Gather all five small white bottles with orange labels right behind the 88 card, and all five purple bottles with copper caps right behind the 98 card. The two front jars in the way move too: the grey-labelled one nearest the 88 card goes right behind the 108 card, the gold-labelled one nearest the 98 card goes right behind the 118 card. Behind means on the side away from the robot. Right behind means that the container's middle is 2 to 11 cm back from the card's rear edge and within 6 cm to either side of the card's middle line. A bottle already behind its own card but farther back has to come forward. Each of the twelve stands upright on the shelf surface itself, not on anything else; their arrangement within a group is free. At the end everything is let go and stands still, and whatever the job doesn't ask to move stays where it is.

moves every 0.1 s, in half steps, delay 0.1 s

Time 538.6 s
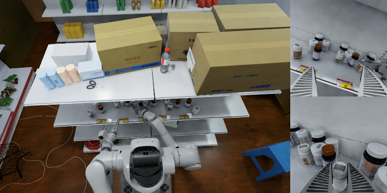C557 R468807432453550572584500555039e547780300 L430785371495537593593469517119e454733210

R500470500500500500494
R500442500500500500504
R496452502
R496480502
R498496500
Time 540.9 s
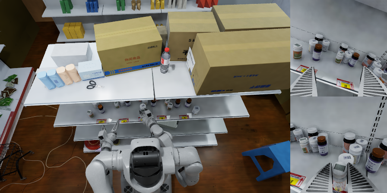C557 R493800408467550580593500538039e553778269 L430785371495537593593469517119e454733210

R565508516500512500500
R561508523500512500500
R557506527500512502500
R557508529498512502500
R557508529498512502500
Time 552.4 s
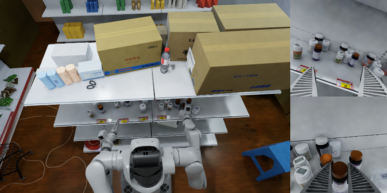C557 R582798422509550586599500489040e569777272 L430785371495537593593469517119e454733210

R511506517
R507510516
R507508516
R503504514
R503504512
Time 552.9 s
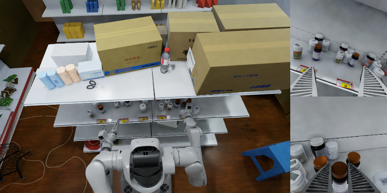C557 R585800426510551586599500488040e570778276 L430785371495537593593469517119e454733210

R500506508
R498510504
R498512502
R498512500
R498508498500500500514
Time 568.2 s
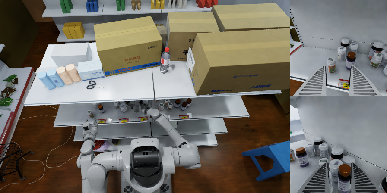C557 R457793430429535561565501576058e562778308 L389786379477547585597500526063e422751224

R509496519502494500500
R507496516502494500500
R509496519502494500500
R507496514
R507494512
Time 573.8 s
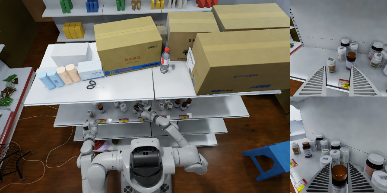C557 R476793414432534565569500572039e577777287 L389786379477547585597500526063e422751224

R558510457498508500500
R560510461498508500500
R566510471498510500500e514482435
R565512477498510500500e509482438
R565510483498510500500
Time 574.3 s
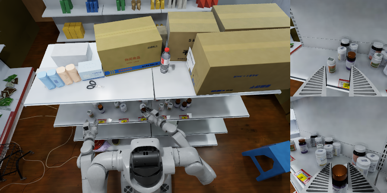C557 R493793407438534571575499566039e583773272 L389786379477547585597500526063e422751224

R565508489498510500500
R563508491498510502500
R562508493498512502500
R564508493498512502500
R566506496498512500500
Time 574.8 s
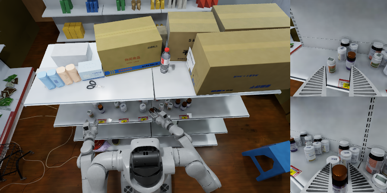C557 R511794407447534577582499557039e585769261 L389786379477547585597500526063e422751224

R566508496498512500500
R564506497500512502500
R566506498500514502500
R566508498498514502500
R568508498498514502500
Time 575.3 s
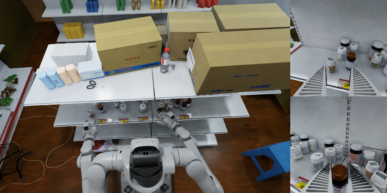C557 R529794408456534583588499547039e585765254 L389786379477547585597500526063e422751224

R568508500498514500500
R568508500498514500500
R570508500500516500500e481496477
R570508500500516502500e479496479
R572508500498514502500
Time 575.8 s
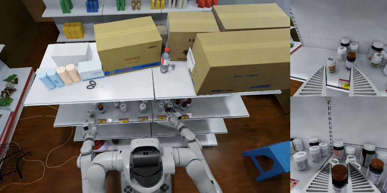C557 R547794409467534588594499535039e583764249 L389786379477547585597500526063e422751224

R568506500498512502500
R566508500500514500500
R568506500500514500500
R572506502500514500500
R570506502498512500500
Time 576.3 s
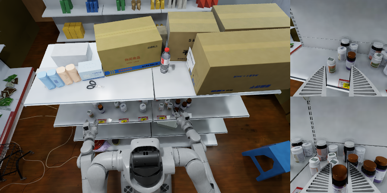C557 R565795410478534591597499523039e581763247 L389786379477547585597500526063e422751224

R570506502498512500500
R570510502498512502500
R570510504500512502500
R568506508500510500500
R563502511500508500500
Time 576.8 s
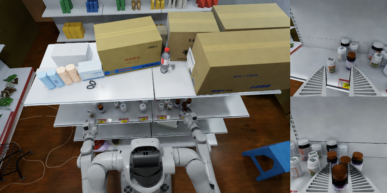C557 R584796411489535593599500512039e580764248 L389786379477547585597500526063e422751224

R538502508
R527506515500504500500
R529506524500504500500
R533504524500506500500
R523500517
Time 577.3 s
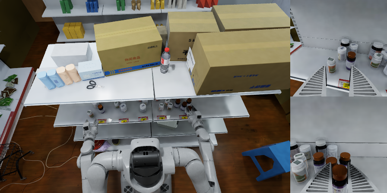C557 R594796415493535594600500507039e582766252 L389786379477547585597500526063e422751224

R513506517
R509510517
R503510516
R499508514
R499506512
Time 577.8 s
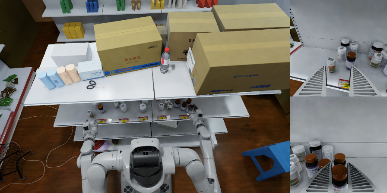C557 R598798419495535594600500505039e582768256 L389786379477547585597500526063e422751224

R498508506e490508507
R496510502e488506503
R496514500
R496510500
R496506500500500500514
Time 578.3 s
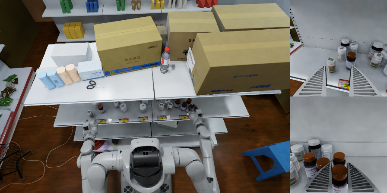C557 R598800420495535594600500505039e581769257 L389786379477547585597500526063e422751224

R496504500500500500513
R496504500500500500509
hold
hold
hold
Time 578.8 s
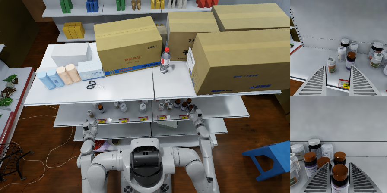C557 R598800420495535594600500505050e581769257 L389786379477547585597500526063e422751224

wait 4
R499482488
R499466476
R489470481
R476480493496500502500
R454488500494498502500
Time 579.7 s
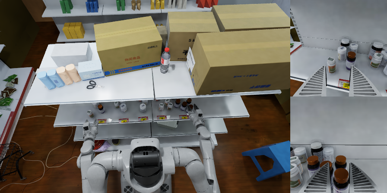C557 R596795418495534594600500505050e581768255 L389786379477547585597500526063e422751224

R438492501492496500500
R426496500492494500505
R426498498492494500505
R428502500490496499505
R428504502490496499500
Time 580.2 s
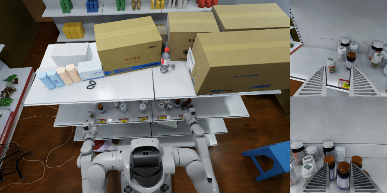C557 R581794418493541591600500508053e580769257 L389786379477547585597500526063e422751224

R428506504492494500500
R432506504492494500500
R460502502494496500500
R466500502
R460506502496498500500
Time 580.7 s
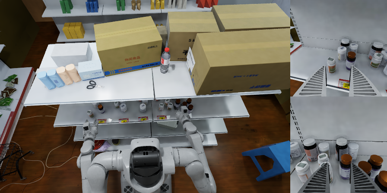C557 R566796418490547588599500511055e579772263 L389786379477547585597500526063e422751224

R462506502496496500500
R472502501
R476506503496498500500
R482508505
R484506505
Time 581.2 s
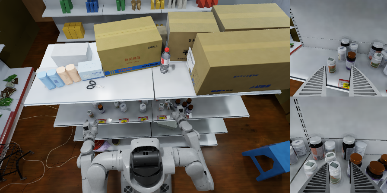C557 R559797419489549586599500513055e577774267 L389786379477547585597500526063e422751224

R488508503
R492506504
R492504504
R492506504498498500500
R492506504
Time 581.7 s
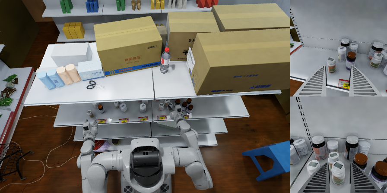C557 R556799420488550586599500513055e576775268 L389786379477547585597500526063e422751224

R492504502
R494504498
R498504498
R498504498
R498504498
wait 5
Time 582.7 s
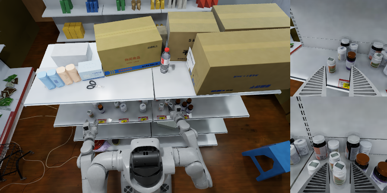C557 R555799421488550586599500514055e576775270 L389786379477547585597500526063e422751224

R497512512
R497526524
R500526530
R498522530
R499514524
R499510520
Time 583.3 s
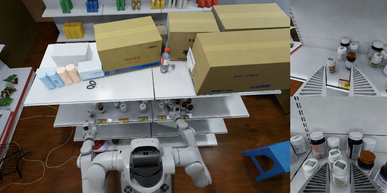C557 R553806425488551585599500514055e575776273 L389786379477547585597500526063e422751224

R499504514
R501500510
R502498506502500498494
R500496504502500498494
R500496502502500500488
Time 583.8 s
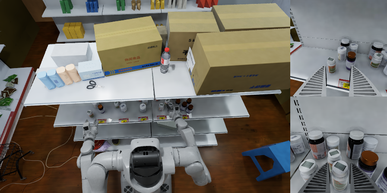C557 R553808427488551585599500514051e575776274 L389786379477547585597500526063e422751224

R502496502500500500488
R504496502500500500488
R502498502500500500488
R500498500500500500494
R500498500500500500494
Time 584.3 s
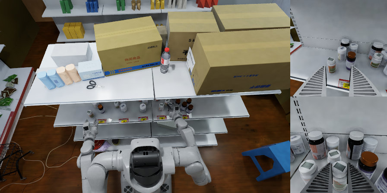C557 R553807428488551585599500514039e575777275 L389786379477547585597500526063e422751224

R500470500500500500494
R500440500500500500504
R500452502
R500482502
hold
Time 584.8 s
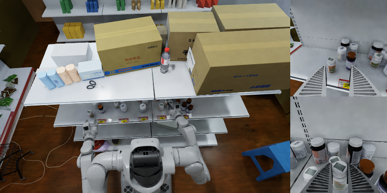C557 R553800428488551585599500515039e575777277 L389786379477547585597500526063e422751224

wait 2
R491506487500494500500
R479512473500488500500
R472516462500482500500
R476516465500480500500
R482514471500482498500
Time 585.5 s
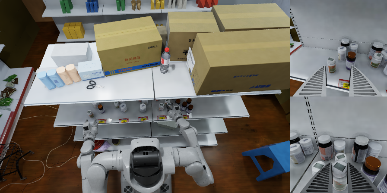C557 R549801423479550584597501524039e579775273 L389786379477547585597500526063e422751224

R491512481500490498500
R495514486
R493516488498498500500
R489516485
R491514487500496500500
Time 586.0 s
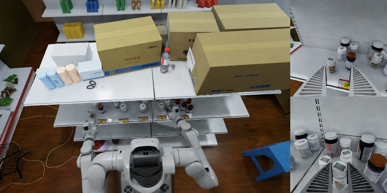C557 R546803420474550583596500529039e583772269 L389786379477547585597500526063e422751224

R493512490
R494514494
R496516496
R498516496
R498514496
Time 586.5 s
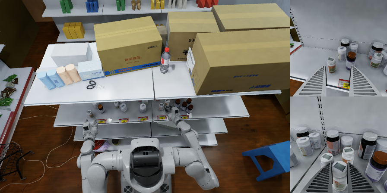C557 R546805419473550583595500531039e584772267 L389786379477547585597500526063e422751224

R496510496498500500516
R496506496498500500516
R498504498500500500511
R496502498
R498504498
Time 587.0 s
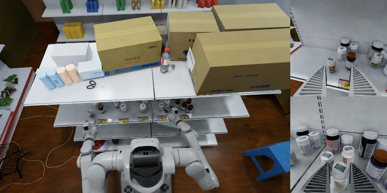C557 R545806418473550583595500531053e583772267 L389786379477547585597500526063e422751224

R500506498
hold
hold
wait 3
R502484492
R507470486
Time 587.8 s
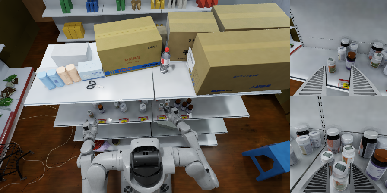C557 R545806418473550583595500531053e583772267 L389786379477547585597500526063e422751224

R508464502496508498500
R505468520490518497500
R500464538490526497500
R500464544490532499500
R498468546492532502500
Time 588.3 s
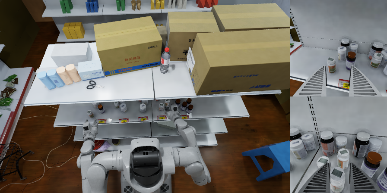C557 R548801420487557581599499516053e573777277 L389786379477547585597500526063e422751224

R492472542492526502500e411512597
R494480532494520502500e456502576
R504486528496516500505
R503494522496512500505
R499496520498508500500
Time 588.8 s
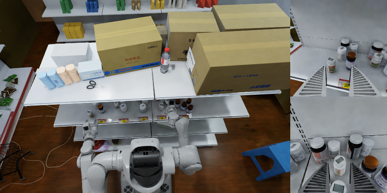C557 R547798428503562578600500497055e555780296 L389786379477547585597500526063e422751224

R499496518498508500500
R501496514498508500500
R497496514498506500500
R499498514498506500500
R499496512498506500500
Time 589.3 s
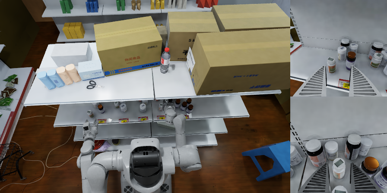C557 R548798431508564576599500490056e550780301 L389786379477547585597500526063e422751224

R498496508
R500496504
R502496502
R502496500
R502496500
R502496502
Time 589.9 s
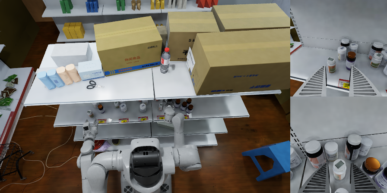C557 R547798432509564576599500488056e548779303 L389786379477547585597500526063e422751224

R500496502
hold
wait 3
R501512512
R501526524
R502530530
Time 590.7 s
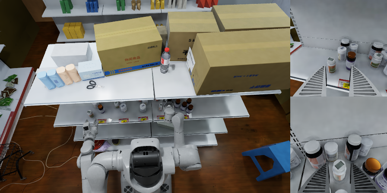C557 R547800433510565576599499488056e548779303 L389786379477547585597500526063e422751224

R504528528
R505522522e502500500
R503516518e494500498
R495512510
R500506506
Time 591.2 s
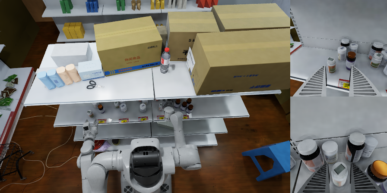C557 R548806439510565576599499488056e551779304 L389786379477547585597500526063e422751224

R500502504502500502494
R500500504502500500494
R500502500500500500488
R498504498500500500488
R500504498500500500488
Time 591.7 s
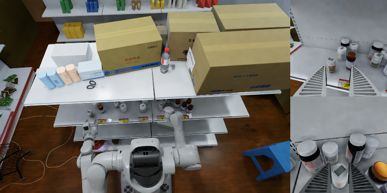C557 R548805440510564576599499488043e551779304 L389786379477547585597500526063e422751224

R500504498500500500488
R500502498500500500488
R500502498500500500494
R500502500500500500494
R500472500498500500494
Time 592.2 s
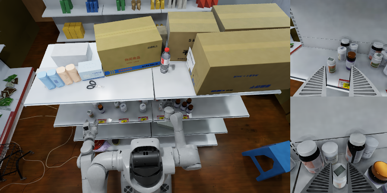C557 R548806440510564576599500487038e551779305 L389786379477547585597500526063e422751224

R500442500498500500504
R496448506
R494474508
R500490504
R500490504
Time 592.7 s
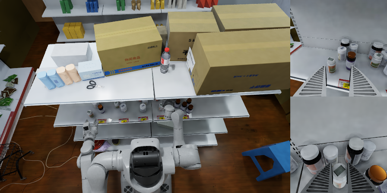C557 R548800439510565575599499488038e547778309 L389786379477547585597500526063e422751224

R500492504
R500492504
R500494502
R502494502
hold
hold
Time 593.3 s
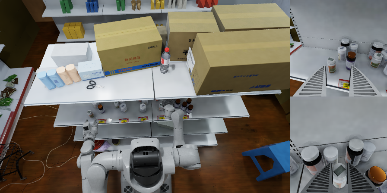C557 R548799439510564576599499487038e546778309 L389786379477547585597500526063e422751224

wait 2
R493510490500506500500
R489518481500512500500
R489518483500510502500
R493518488500506502500e467498474
R495518488500504500500e465498474
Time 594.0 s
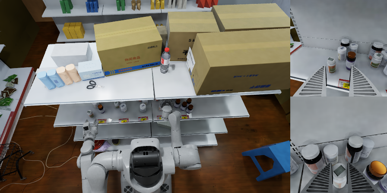C557 R547800438515564576598499481038e543778305 L389786379477547585597500526063e422751224

R481520485
R489518487498502500500
R494512494
R496514496
R500516496e485498485
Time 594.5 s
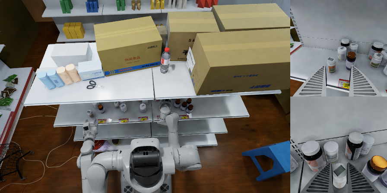C557 R545803436516564575598500479038e539778301 L389786379477547585597500526063e422751224

R500518496e483498485
R492516496
R496510496500500502517
R498506498500500500517
R498506498500500500513
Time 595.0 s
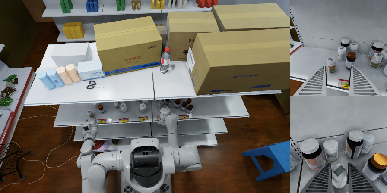C557 R546805436516564575598500479046e537778300 L389786379477547585597500526063e422751224

R498504498
R498504498
hold
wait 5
R497480486 L487512521
R496462472 L472522543500498500500
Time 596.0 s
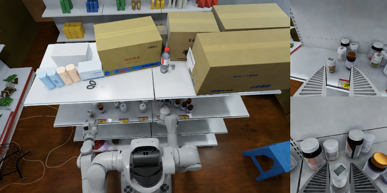C557 R545805435516564575598500479053e537778299 L389787380477547585597500526063e422752225

R505460472 L465526556498490500500
R519466481502498500500 L461524560498482500500
R545474476 L461522562498480500495
R564482467504498496500 L461520562498478500495
R570490462504498496500 L463524560498480500500
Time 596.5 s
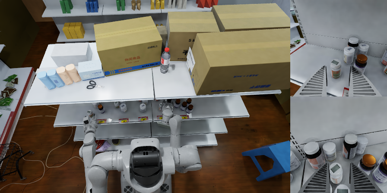C557 R550797429515563576598501480053e541778298 L381794392467549581593500538059e418765242

R562492459504498496500 L463528560500482500500
R558492459504498496500 L476516535500488500500
R558492459506498498500 L491500516
R558492459506498498500 L498498504
R558492457506498498500e558492433 Le490496497
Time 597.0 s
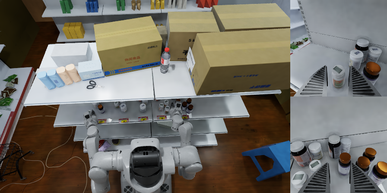C557 R566794420515558580598500482053e556780286 L375798401459550577588500547057e419772256

R558492457506498498500 Le490494495
R560492457
R560492459504500498500
R554490459506500498500e573462412
R558494457506500498500e569454408
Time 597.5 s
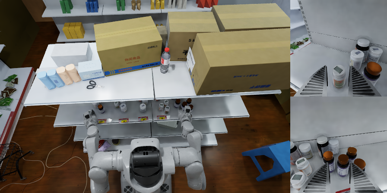C557 R581791410515554583598500482053e569776269 L375799401459550576588501547057e418772256

R556494457504500498500
R558494457504500498500
R558494457504500498500
R536500472
R529502474500502500500
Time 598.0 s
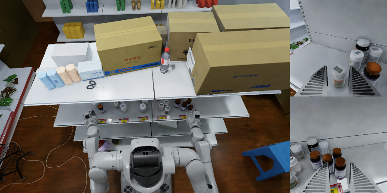C557 R595788401515549586598500482053e578766250 L375799401459550576588500547057e418772256

R537494476502502500500 Le490494495
R539496474502502498500 Le488494495
R525500483
R521500485
R523496487502502500500
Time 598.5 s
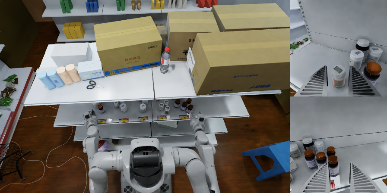C557 R601787396516548586598499482053e578761243 L375799401459550576588500547057e417771256

R521496487
R519498489
R515498491
R512498493
R512498493
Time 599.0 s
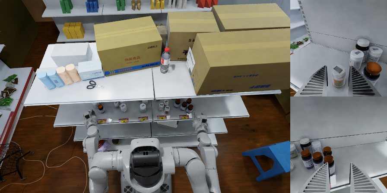C557 R605787394517547586598499481053e578759240 L375799401459550576588500547057e417771256

R510498493
R510498493
R508498494502502500500
R504500496e503490490
R502502498e506492494
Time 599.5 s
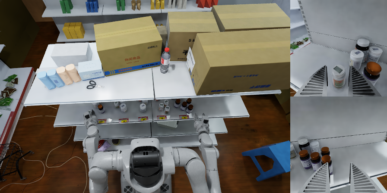C557 R608786393517547587598499481053e578758238 L375799401459550576588500547057e417771256

hold
hold
hold
hold
L495512510
L491526522
